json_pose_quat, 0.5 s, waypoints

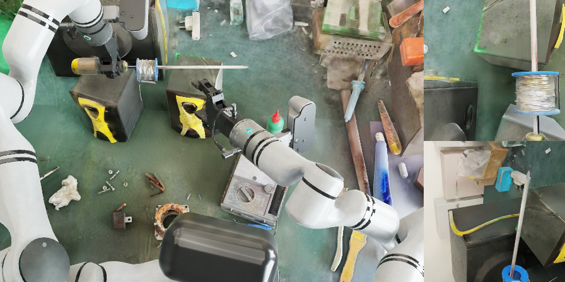R 394 89 278, 60 69 -41, -43 -16 -89, 63. L 465 288 235, 17 -2 -99, -96 -21 -16, 24. Camera -89 -41 1106, 44 10 -89, 22 -98 0
{"right": {"position": [0.394, 0.089, 0.278], "rotation": [0.527, -0.750, 0.377, -0.133], "gripper": 0.063}, "left": {"position": [0.465, 0.288, 0.235], "rotation": [0.045, -0.776, 0.625, -0.074], "gripper": 0.024}}

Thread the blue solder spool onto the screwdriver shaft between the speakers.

{"right": {"position": [0.396, 0.028, 0.268], "rotation": [0.522, -0.748, 0.387, -0.131], "gripper": 0.064}, "left": {"position": [0.480, 0.293, 0.225], "rotation": [0.042, -0.754, 0.651, -0.074], "gripper": 0.000}}
